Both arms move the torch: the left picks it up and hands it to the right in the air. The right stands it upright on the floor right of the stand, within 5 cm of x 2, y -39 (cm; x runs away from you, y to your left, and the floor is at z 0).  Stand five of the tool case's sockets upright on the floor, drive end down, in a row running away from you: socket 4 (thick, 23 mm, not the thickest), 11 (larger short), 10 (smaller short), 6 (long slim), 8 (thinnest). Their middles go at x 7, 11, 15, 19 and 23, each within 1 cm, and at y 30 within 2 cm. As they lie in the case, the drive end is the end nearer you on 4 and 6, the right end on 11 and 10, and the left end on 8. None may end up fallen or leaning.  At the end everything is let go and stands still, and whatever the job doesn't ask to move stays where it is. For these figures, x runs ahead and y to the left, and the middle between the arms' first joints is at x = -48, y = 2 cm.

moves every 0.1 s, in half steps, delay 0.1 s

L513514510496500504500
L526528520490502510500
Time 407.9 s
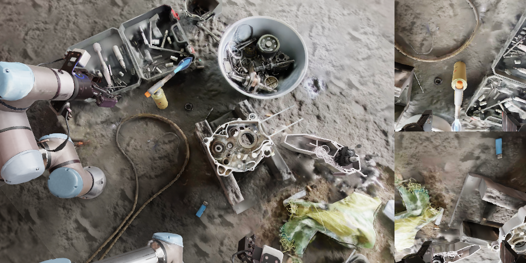C578 R545670207533588534430499572087 L427674327532589532429501570087

L553558543480504520500
L578584563472504529500
L598608580465506539500
L611626592459506544500
L610624591459506544500
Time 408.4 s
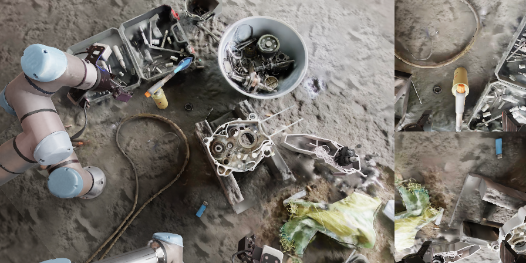C578 R545670207533588534430499572087 L437685335520596520430500572087

L604618585461506540500
L581596569468504533500
L564576555475504526500
L541550535483502517500
L524530521490502510500
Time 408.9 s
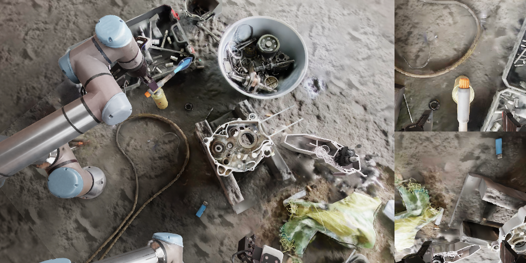C578 R545670207533588534430499572087 L450700346502600502432500573087

L514516511494500506500
L506508506
L503502503
hold
hold
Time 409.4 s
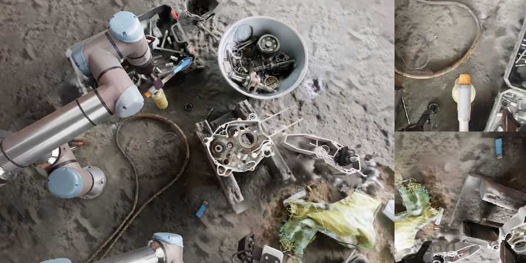C578 R545670207533588534430499572087 L452702347500600500432500574087

hold
hold
hold
L499514499500500500467
L499530496500500500467
L497560494500502500467
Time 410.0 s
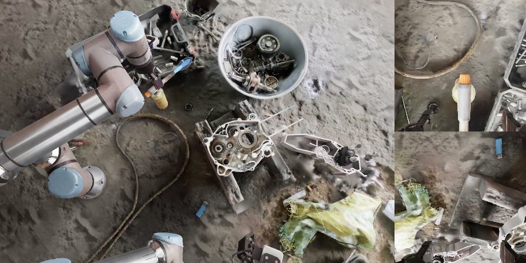C578 R545670207533588534430499572087 L452702347500600500432500573087

L496586493
L497598494501502499479
L499602496501502499494
L500588497
L500572497
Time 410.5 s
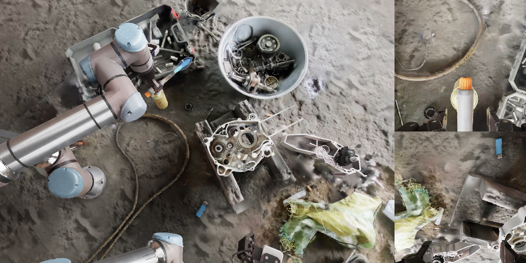C578 R545670207533588534430499572087 L451715347500600500432500574055

L500550497
L500532497
L501518499500500500460
L500510500500500500460
L500506500500500500460
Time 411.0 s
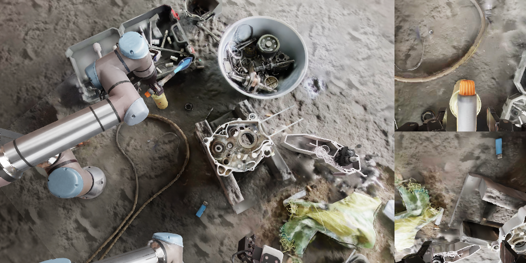C578 R545670207533588534430499572087 L451721346500600500433500574055

hold
L500502500500500500460
L500500500500500500471
L500500500500500500475
L499500499499500501475
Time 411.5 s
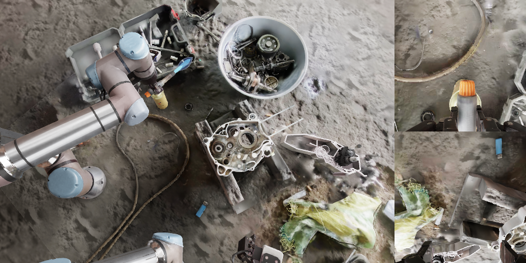C578 R545670207533588534430499572087 L451721346500600500433500574025

R485508510506490500500 L499478499499500501475
R469518517510480498500 L499458499
R438536534521458498500 L499408499
R413550549530442495500 L501364501
R386564565538424495500 L501320501
R366574576545412494500 L500292500
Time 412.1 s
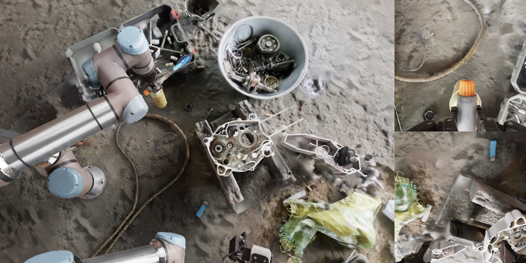C578 R536675211526584547418493557087 L451711346499600499433500574025

R354580583552404492500 L503278486
R347582588555400492500 L505272469
R342584589558398492500 L519314418501498499490
R340584589558396492500 L530356370501496499490
R342582586558398492500 L541406327501494499490
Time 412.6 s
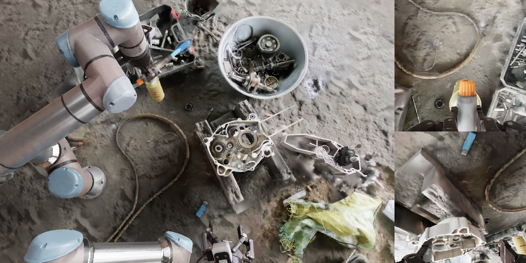C578 R514688224495568574401487505087 L453681341499600500432500574025

R344580582557398494500 L549444299501492499490
R362572572549410495500 L552472285500492500490
R378564562542422497500 L553490277500490500490
R401552549534438497500 L555502273500490500490
R418542540527450498500 L555508273500490500490
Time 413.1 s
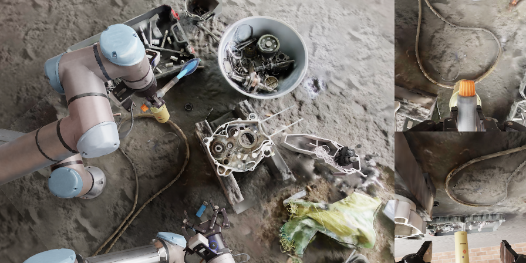C578 R493699235459548578410495456087 L462675310500600500429500571025

R444530526518466498500 L555514273500492500490
R465518516511478500500 L555518273500492500490
R480510509506488500500 L555524276499492499490
R490506504503494500500 L553526280499492499490
R496504501 L548526303499492499490
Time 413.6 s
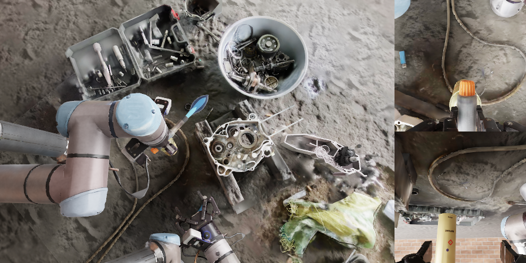C578 R486702238448543574418500443087 L471678276499600500426500567025

L542524323500492500490
L533520361
L524516392
L515510431
L510504459
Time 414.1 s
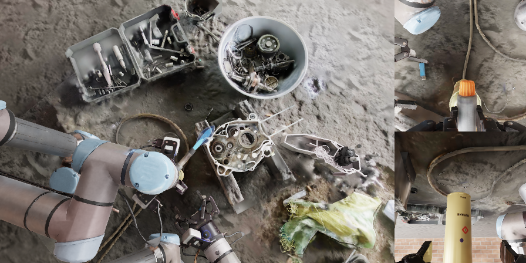C578 R486703238448542574418500443087 L477681253499600500424500565025

L504502479
L501498490
L501498496
hold
hold
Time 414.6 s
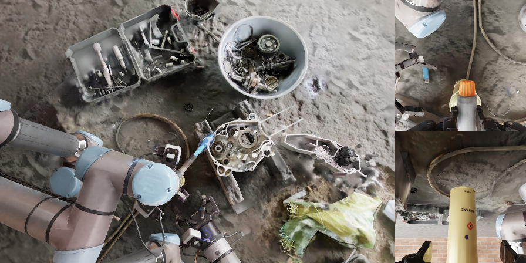C578 R486703238448542574418500443087 L477682251499600500424500565025

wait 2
R492506514
R483514528
R468526553
R454538573
R447542580
R444544583
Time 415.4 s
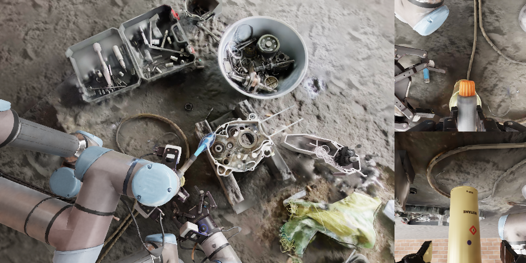C578 R482706245448543574418500443087 L477681251499600500424500565025

R451536570
R457530558
R469520540501500501460
R479514524501500501460
R487508513501500501460
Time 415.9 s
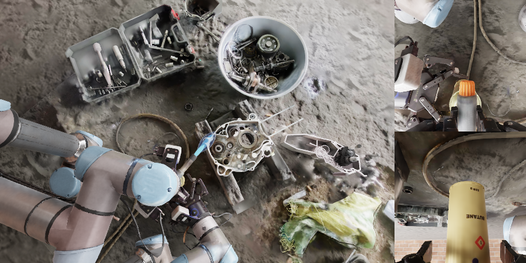C578 R476711254448542574418500443087 L477681251499600500424500565025

R492504506
R496502501500498500460
R497502500500498500460
R497502500500498500460
R499500501500500500460
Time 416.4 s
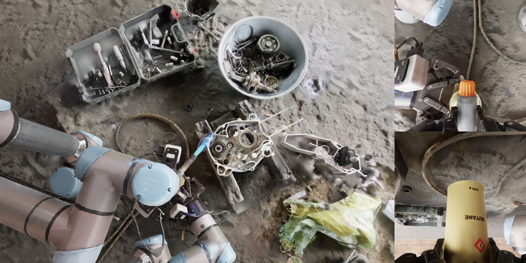C578 R475711254448542574418500443058 L477682251499600500424499565025

R500500500
hold
hold
L501498499500500497525
L501498499500500497525
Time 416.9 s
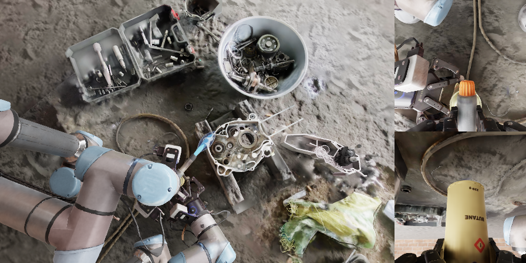C578 R475712255448542574418500443058 L477682251499600500424499565025

L501478499500500497525
L500460500500500500525
L493424518500504503523
L483398540500510506506
L467420591500522508482
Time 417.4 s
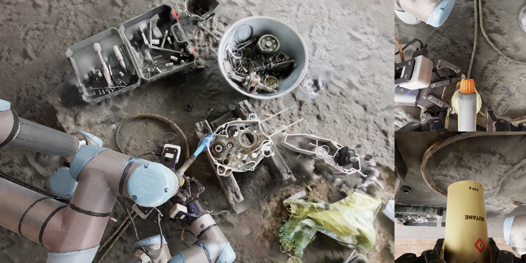C578 R475712254448542574418500443058 L477675252500600500424500565050

L452450638499534513482
R514500489 L442490673499544516482
R528500474 L435520697497552520490
R559498446501502499490 L435546706497558523493
R588496421500504500490 L440562710497560523500
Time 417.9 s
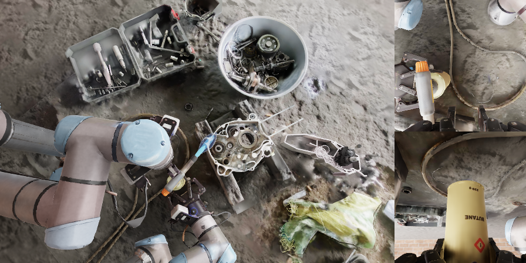C578 R477712253448542575418500443058 L470671274493600500439496579032

R616496396 L444582708497564525500
R636494376500506500490 L450596706497566525500
R649492363500506500490 L457610701497568525500
R654492354501508499490 L462620698497570525500
R660494351503508500490 L465628695496570527500
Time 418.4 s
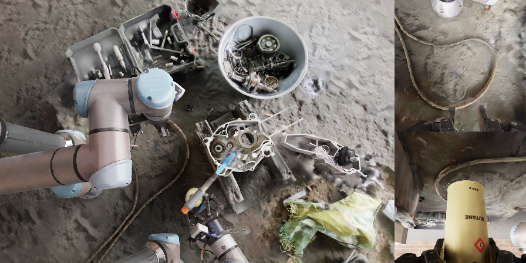C578 R497712236451543576416499446058 L463684305482598503470491595032

R663496351503508500490 L466632694496570527500
R670504358501508501490 L468634693496570527500
R676512367500508500490 L468634693496572527500
R686528388500510500490 L469634691496572527500
R694542408500510500490 L471634693496572527500
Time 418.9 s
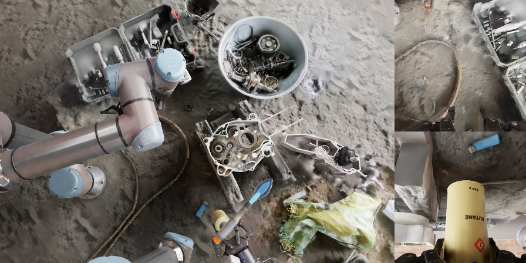C578 R522712215454542578413500450058 L460703334472595511508491599032

R699562440500510500490 L471634693496572527500
R702576466500510500490 L471634693496570527500
R698592495500510500490 L469638688496570527500
R694602519500510500490 L469642686496568527500
R666620531500510500490 L470650673497562525500
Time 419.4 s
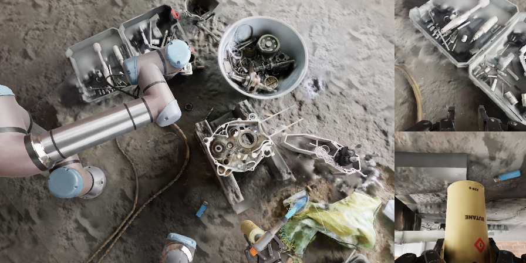C578 R552722208459542581411500455058 L456723363466592521545496589032

R639636536500508500490 L472656660497558523500
R595640529 L474650632499546518500
R561638521 L477644606499538516500
R533616512 L481618577499526513500
R516594507 L484596554499518510500
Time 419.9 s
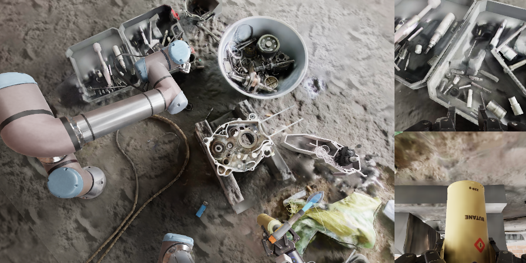C578 R569741212462543582409500458058 L453745384464588530566502575032

R506570506 L488566533499512507500
R501552504 L490542518499506504500
R499534504 L493526510
R497522503 L494514506
R497512503 L494510503
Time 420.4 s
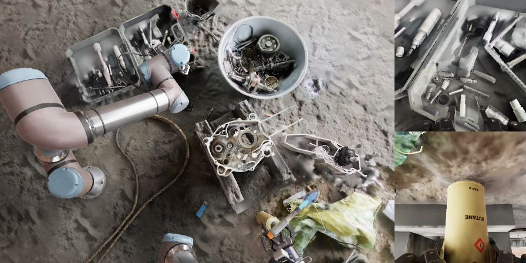C578 R570750212462543582409500458058 L452752388464588531570503572032

R497508503 L494506500
R499504501 L494504500
L497504500
hold
hold
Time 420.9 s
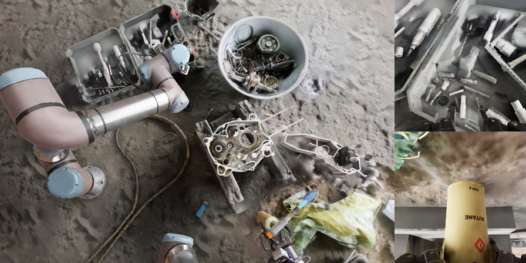C578 R570751212462542582409500458058 L452753389463588531570504571032

hold
hold
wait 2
R500500500501500499529 L494512503499502499486
R501500501501500499529 L489526506500504497486
R500500500501500499529 L480548511499506496487
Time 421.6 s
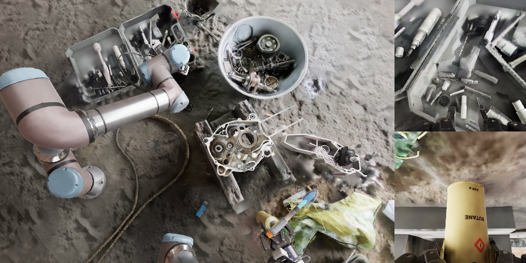C578 R570751212462542582409500458058 L451754389463588531570504571032

R500500500500500500529 L473566513497506494490
R506494486500500500524 L476566513497506494495
R511486472500500500508 L482562510499504496500
R525472446 L487550507
R536458423 L490542504
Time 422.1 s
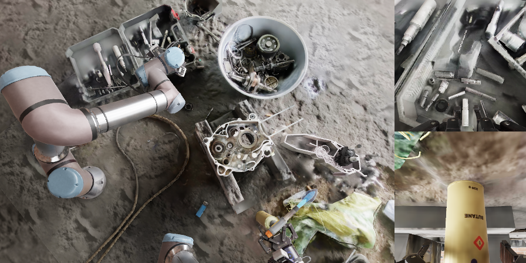C578 R571750211462542582409500458087 L448762391466589531572503569019

R544436406 L494528503
R549420396 L496518501
R544412401 L497510500500500500481
R542410409 L500506500500500500481
R532422428 L500504500500500500481
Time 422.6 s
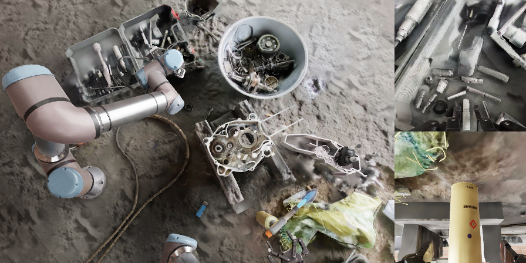C578 R577740197462542582409500458087 L448766391466589531572503569019

R525436443
R517456463 L500502500500500500491
R511472477 L500500500500500500491
R506484489 L499500499499500501491
R503492494
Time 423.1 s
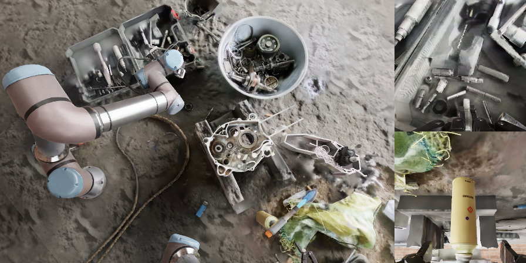C578 R580733190462542582409500458087 L448766391466589531572503569009

R501496496
R500496497
R500498497
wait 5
L501480499
L504462496499500499491
L513422493500488483491
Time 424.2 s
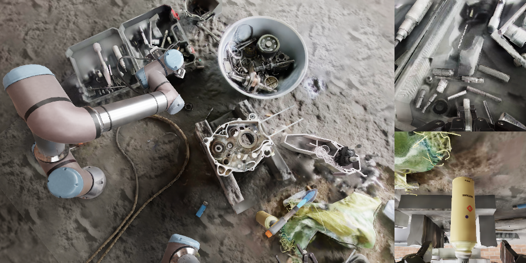C578 R580732190462542582409500458087 L447766391466589531572504569009

L521386493500476466491
L544394484501458445491
L565414477501446428491
L583444470501438417491
L597466467501432411491
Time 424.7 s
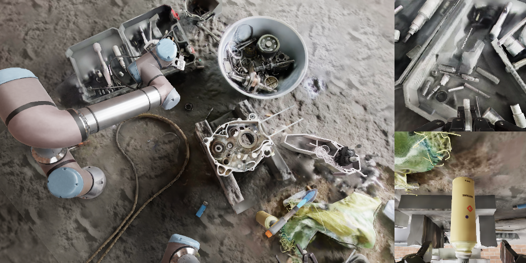C578 R580732190462542582409500458087 L453753388483595526558488581009

L604480462501430408491
L607486462499430407491
L609490461499430407491
L609490461501430405491
L609490461501430405491
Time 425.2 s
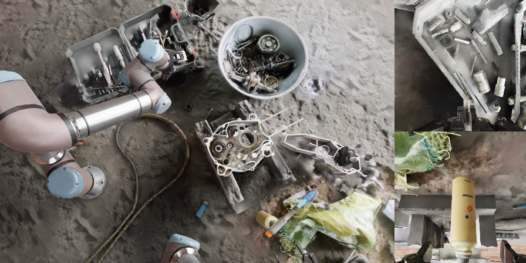C578 R580732190462542582409500458087 L469752383520594528513470594009

L610490459501430405491
L607494459498430405491
L606494458498430405492
L600504461499430407492
L592516464499432407492
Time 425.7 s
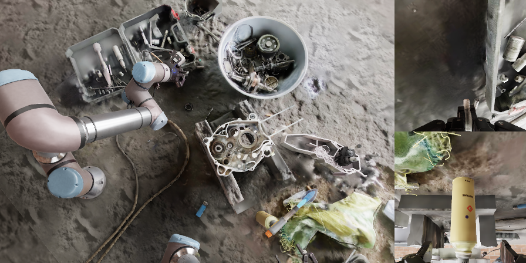C578 R580732190462542582409500458087 L486751378550576542463475590009

L570544471499438415492
L552572478499444424492
L531578486498458442492
L515580490500470458492
L507564493500482475492
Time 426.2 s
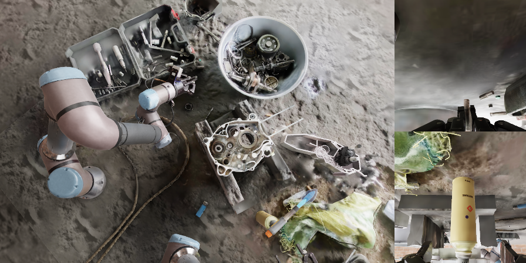C578 R580732190462542582409500458087 L495760374561554558433495574008

L503552497500490486492
L501534499500494492492
L503520500
L503508500500498497527
L503502500501500499527
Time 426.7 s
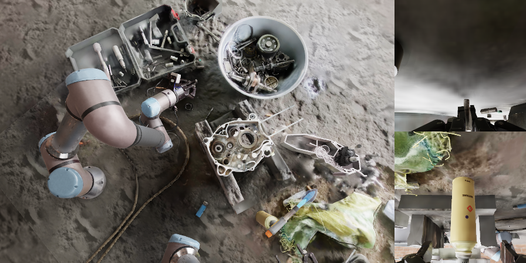C578 R580732190462542582409500458087 L494766374561550561430500571008

L503500500500500500527
L503498500500500500527
L503498500500500500520
hold
hold
